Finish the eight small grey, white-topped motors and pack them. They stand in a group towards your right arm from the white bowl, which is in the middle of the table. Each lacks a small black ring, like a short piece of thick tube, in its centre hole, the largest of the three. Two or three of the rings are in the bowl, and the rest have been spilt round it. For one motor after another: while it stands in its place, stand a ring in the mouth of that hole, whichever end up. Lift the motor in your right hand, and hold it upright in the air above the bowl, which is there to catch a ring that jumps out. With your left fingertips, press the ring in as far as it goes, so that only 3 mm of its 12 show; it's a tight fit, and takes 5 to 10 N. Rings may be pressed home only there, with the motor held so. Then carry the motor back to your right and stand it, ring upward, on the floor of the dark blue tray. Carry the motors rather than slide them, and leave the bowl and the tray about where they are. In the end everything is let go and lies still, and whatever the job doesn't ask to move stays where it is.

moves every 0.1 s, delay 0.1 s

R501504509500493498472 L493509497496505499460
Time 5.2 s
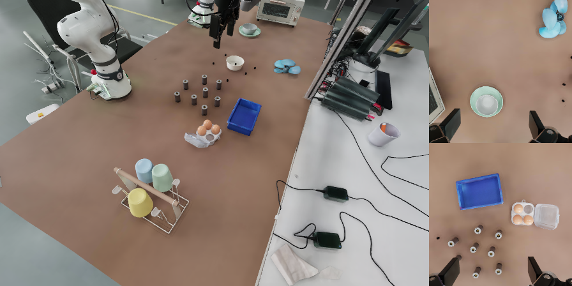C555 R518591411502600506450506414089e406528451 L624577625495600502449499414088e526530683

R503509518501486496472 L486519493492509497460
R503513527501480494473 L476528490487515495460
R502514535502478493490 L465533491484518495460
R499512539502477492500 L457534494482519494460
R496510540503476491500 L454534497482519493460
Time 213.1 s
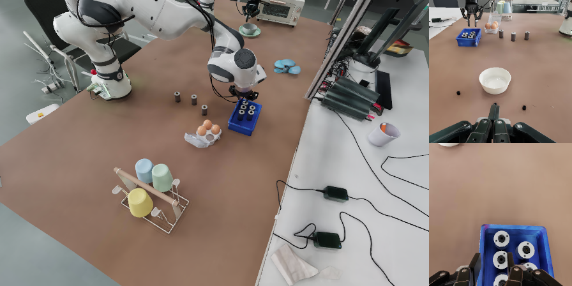C555 R551669435519586547594498465039e432560416 L566647601468550419407500536000e490544645

R484494591500503502500
R483493591500503502500
R484492589500504502500
R484491587500504502500
R485491586500504503500
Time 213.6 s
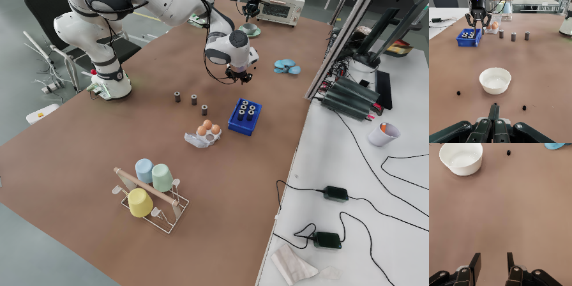C555 R548670471519586547594498466039e434555426 L566647601468550419407500536000e490544645

R485491585500504503500
R487491585500504502500
R488491585499505502500
R488492584499504502500
R489493582498503502500
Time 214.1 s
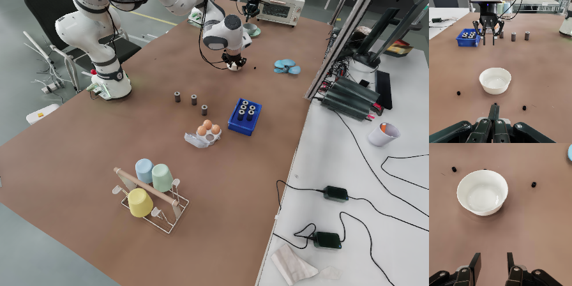C555 R544670506518585549594499466039e439553439 L566647601468550419407500536000e490544645

R490493580498501501500
R493493579498500501500
R496492579498499501500
R499493579498499501500
R502494577498499500500
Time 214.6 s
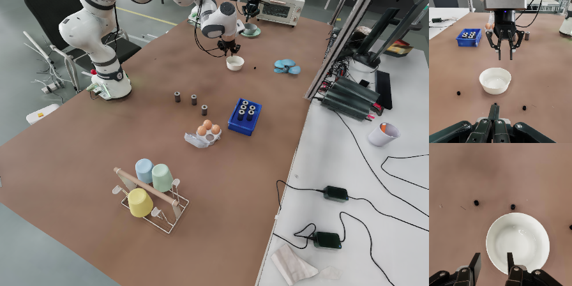C555 R537670540516586549595500469039e444553455 L566647601468550419407500536000e490544645

R503497576498499500500
R505503570499498501500
R506508566
R507520554500499502500
R508530544499499502500
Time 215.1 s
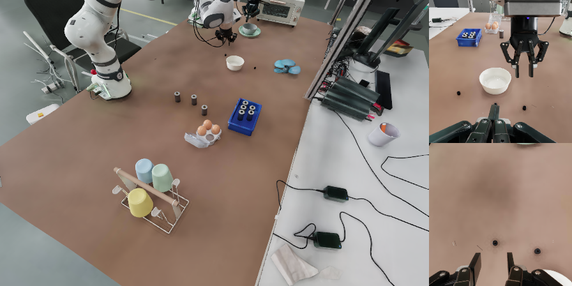C555 R534669568514586549597499474039e447557471 L567647601468550419407500536000e490544645

R509538528
R510541517499500502500
R511536509
R512531505
R511522505
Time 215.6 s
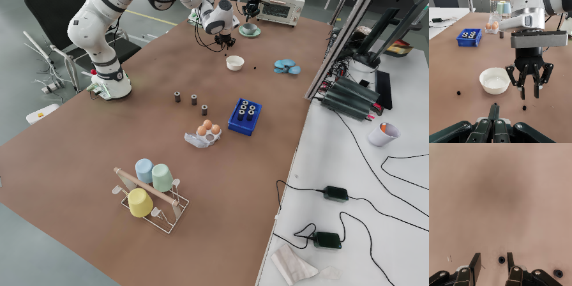C555 R534683576511587549597501477039e452567477 L567647601468550419407500536000e490544645

R510515505
R508508506
R508503506
R507500505
R507499505
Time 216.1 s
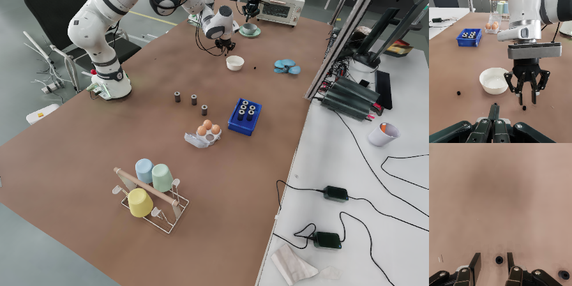C555 R534688576511587549597501476039e454571478 L567647601468550419407500536000e490544645

R507500504
R507500504
R507500504
R507500504
R506500504
R506501504
R505501504
R504501503
R504501503
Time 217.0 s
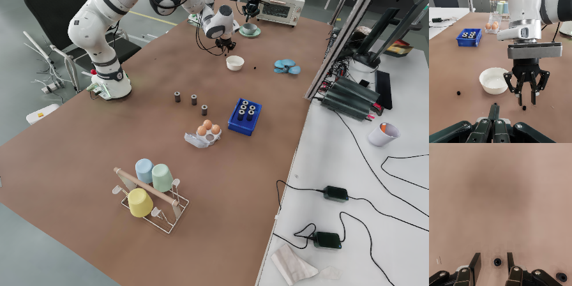C555 R535688576512587549597500476039e454571478 L567647601468550419407499536000e490544645

R504501502
R504501502
R504501502
R504501503
R504505502500500500490
R503509502500500500490
R503511502500500500491
R503511502
R503511502
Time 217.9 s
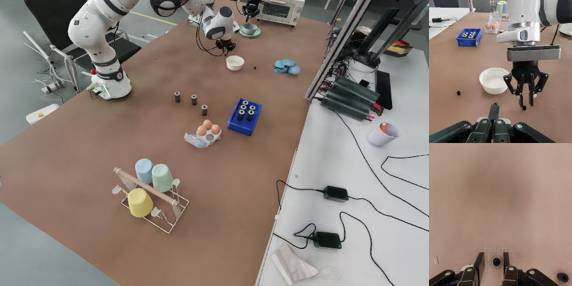C555 R535690576511587549597501476029e454573479 L567647601468550419407499536000e490544645

R503507503
R503507503
R504507503
R504506502
R504504502
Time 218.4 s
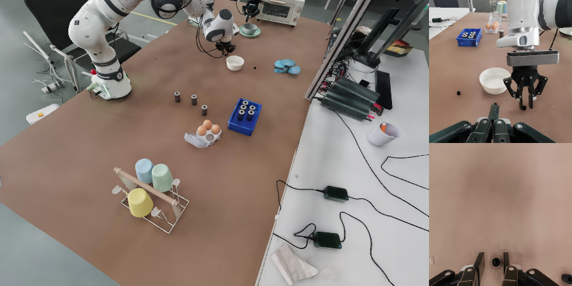C555 R535693576511587549597501476029e455575479 L567647601468550419407499536000e490544645

R504502502
R503501502
R503500502
R502501502
R502501501
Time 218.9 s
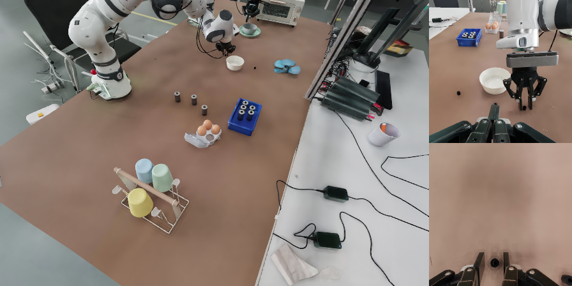C555 R536693577512587549597500476029e455575479 L567647601468550419407499536000e490544645

R502501501
R502501501
R502501501
R501501501
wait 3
R501500500500500500471
R501500500500500500471
R501500500500500500473
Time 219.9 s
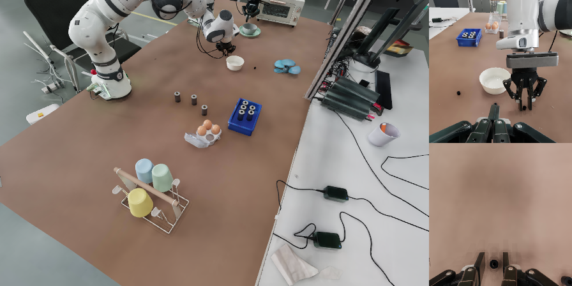C555 R536693577512587549597500476020e455576480 L567647601468550419407499536000e490544645

R500500500500500500489
R500500500500500500489
R500500500500500500489
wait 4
R498488498
R497475496
R496458495
R494442495500501501490
R488438486
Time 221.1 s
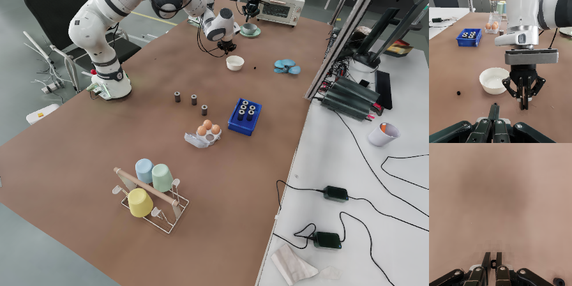C555 R538689577514586549597498476011e454574479 L567647601468550419407499536000e490544645

R480441475499502503490
R470456456499503504490
R462470441499504505490
R454483423499504506490
R449489412499504505490
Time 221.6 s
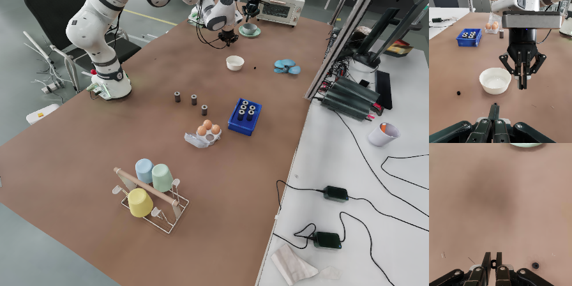C555 R538673569516586549597497474011e449561471 L567647601468550419407499536000e490544645

R445493406499504503490
R443494404499504503490
R441494405498504502490
R442494406498504502490
R443494406497504502490
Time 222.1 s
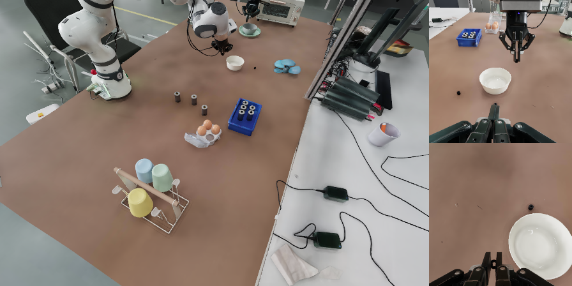C555 R527672537516585550596499471011e439549451 L567647601468550419407499536000e490544645

R443496407497504502490
R444497407497504502490e439469460
R445499408497505501490e438473463
R445500409496505502490
R445502410496504502490
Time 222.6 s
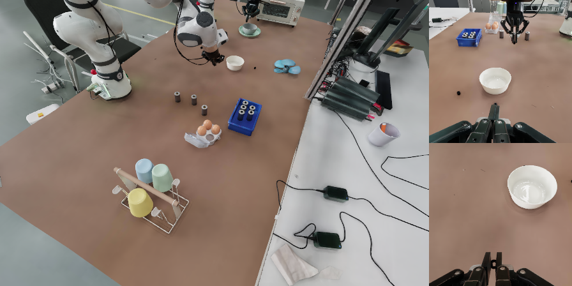C555 R514669504519584551594499466011e422542431 L567647601468550419407499536000e490544645

R446504413495503503490
R447505416495503503490
R449506423495503504490
R451506429495502504490
R455508438495501504490
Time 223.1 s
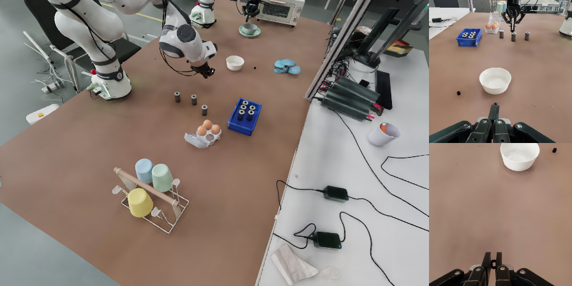C555 R502668472523584550592498461011e402539418 L567647601468550419407499536000e490544645

R458509445495501504490
R462514455495500505490
R465517462495500505490
R471523476496499504490e495498501
R476528486496499504490e504501499
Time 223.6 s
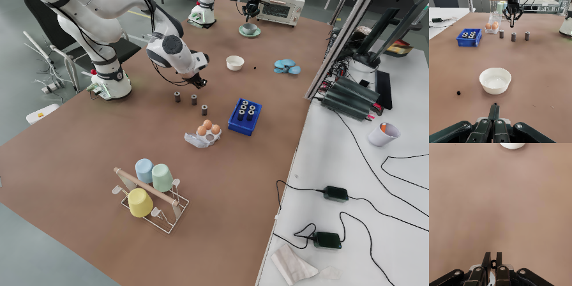C555 R494670452524584548591498459011e390539415 L567647601468550419407499536000e490544645

R480526495497499504490
R486522502498499503490
R489515506
R491510506
R491507505
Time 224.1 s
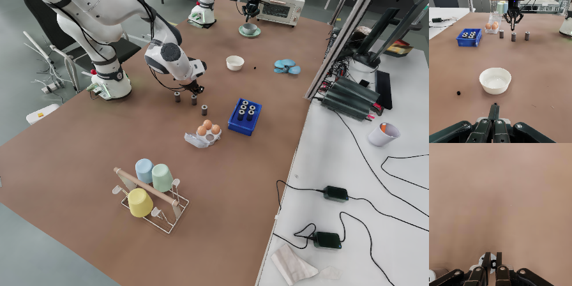C555 R490677448521586546591499459011e392540413 L567647601468550419407499536000e490544645

R491505504
R491505504
R491505504
R491505504
R491505504
R491505504
R491505504
R493504502
R495502501
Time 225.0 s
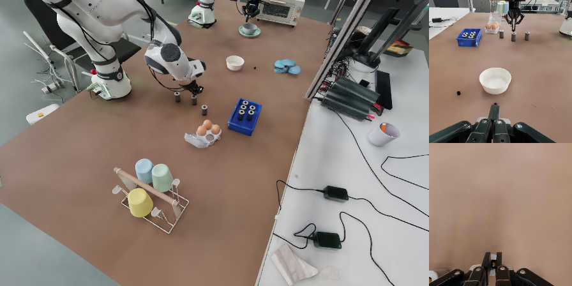C555 R489678449521586546592500460011e392540413 L567647601468550419407499536000e490544645

R497501500
R498501499
R498501499
R498501499
R498500499
R498500500
R498500500
R498500500
R498500499
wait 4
R498501499
R498503499
R499504499
R499505499
R500505500
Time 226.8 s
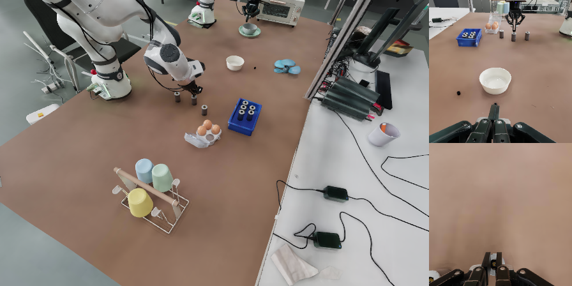C555 R488679450521586546591500460011e392540413 L567647601468550419407499536000e490544645

R500505500
R501505501
R501505501
R501504501
R501502501
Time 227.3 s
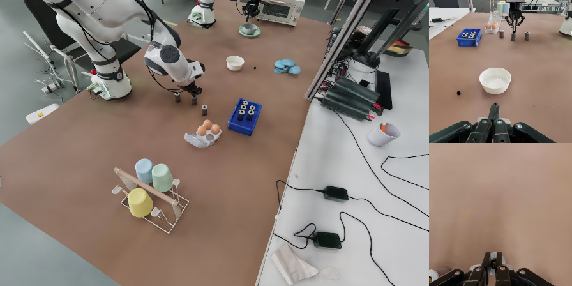C555 R488680450520587546591500460011e394540413 L567647601468550419407499536000e490544645

hold
hold
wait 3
R501501500500500500539
R501501500500500500539
R501500500501500500539
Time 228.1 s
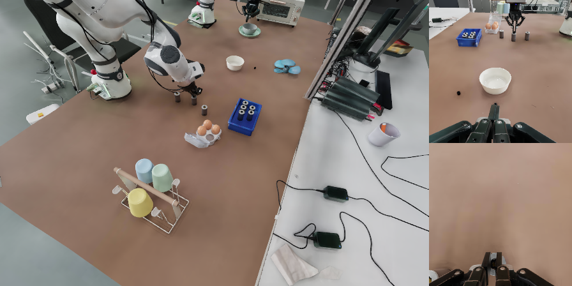C555 R488681450520587545592500460018e394540413 L567647601468550419407499536000e490544645

R501500500501500500527
R501500500501500500514
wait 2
R502499500
R502499501
R502499501
R502499501
R502499500
R501503499
R501506499
R501506499
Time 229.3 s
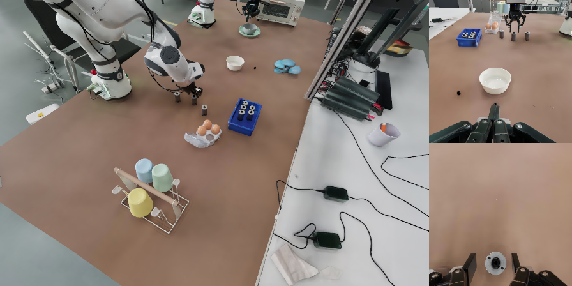C555 R487682449520587545591500459051e395541413 L567647601468550419407499536000e490544645

R503506499
R504506499
R504506499
R504507499
R504507499
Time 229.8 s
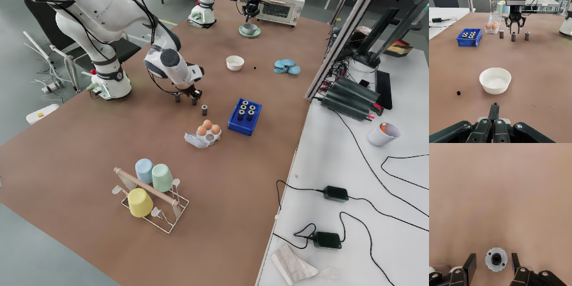C555 R487684449519587545591501459051e396542412 L567647601468550419407499536000e490544645

R504507500
R504504500
R505502501
R505500501
R504499500
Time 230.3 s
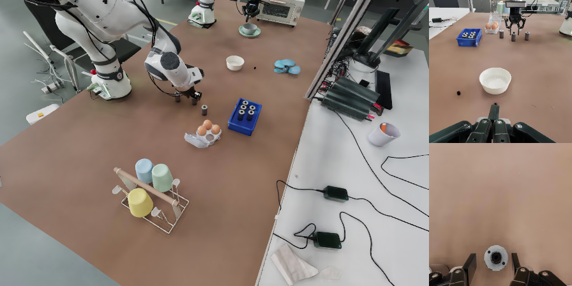C555 R487687448519587545591501459051e397543411 L567647601468550419407499536000e490544645

R504499500
R504499500
R504499500
R504499500
R504499500
R503499501
R502500501
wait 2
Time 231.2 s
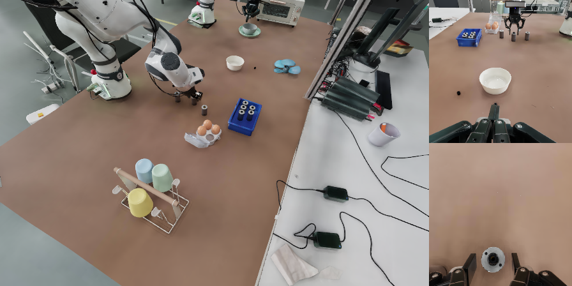C555 R488686448520587546591500460051e397544410 L567647601468550419407499536000e490544645

hold
hold
hold
R500500500500500500460
R500500500500500500460
R500500500500500500460
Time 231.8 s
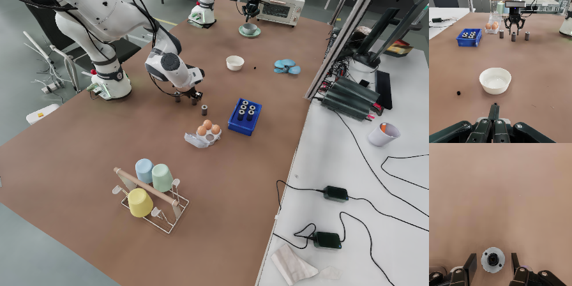C555 R488686448520586546591500460041e397544410 L567647601468550419407499536000e490544645

R500500500500500500468
R500500500500500500470
R500500500500500500470
R500500500500500500470
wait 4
R498490499
R496479499
R495462499
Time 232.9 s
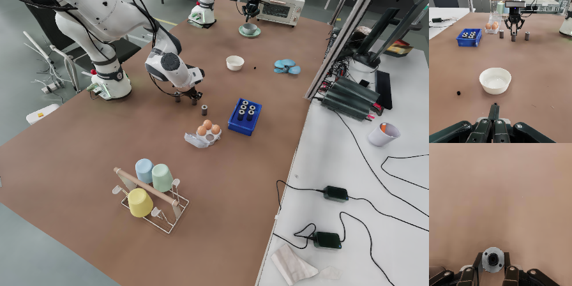C555 R488686449520586546592500460030e396544410 L567647601468550419407499536000e490544645

R493449498
R492445500
R491448502497501504490
R497463514496501505490
R504477525496501506490
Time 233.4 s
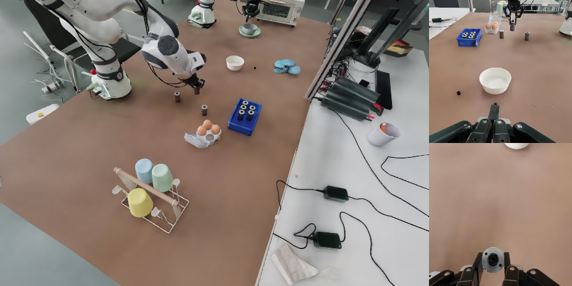C555 R491666450524584549592496462030e384540412 L567647601468550419407499536000e490544645

R515493542496500506490
R525502552496500507490
R537506560495500506490
R546507562494501505490e571490539
R550506562493501504490e571493543
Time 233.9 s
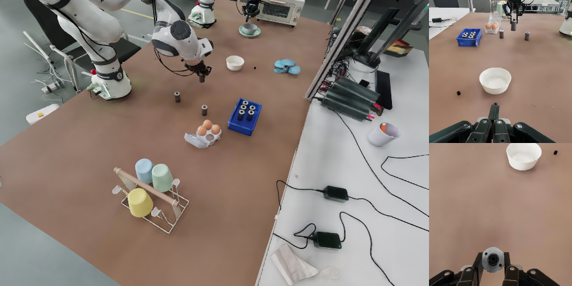C555 R499661469520583552594499466030e393539416 L567647601468550419407499536000e490544645

R551503562494501503490
R552501561494501502490
R552499560495501501490
R553497560495501500490 L496500490498500501500
R553495562496501500490 L493499479495501502500
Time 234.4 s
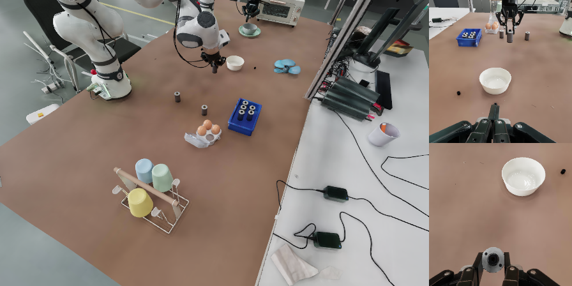C555 R517665496516585550595501469030e419542427 L566647601468550419407499536000e490544645

R552494561497500500490 L488498460491502503500
R550494561 L485495446488503505500
R546496558500500501490 L481493433485503507500
R543498555501500502490 L480490426483504508500
R540499549 L480488425482504509500
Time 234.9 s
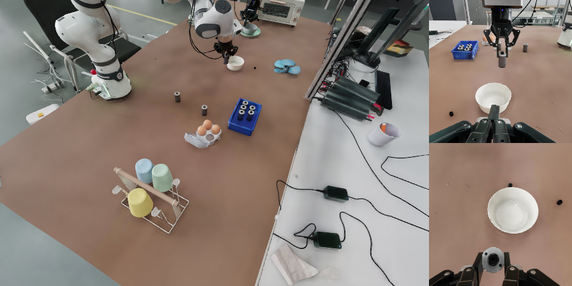C555 R534664520516587547596498471031e435547442 L561648584464540416408500539000e492546643

R537498545502500502490 L480488427482504509500
R533496539 L483489434484503508500e522510489
R530495535 L484491441486503507500e519513488
R526493529501500501490 L486495448487503507500
R522492526 L487499454488503506500
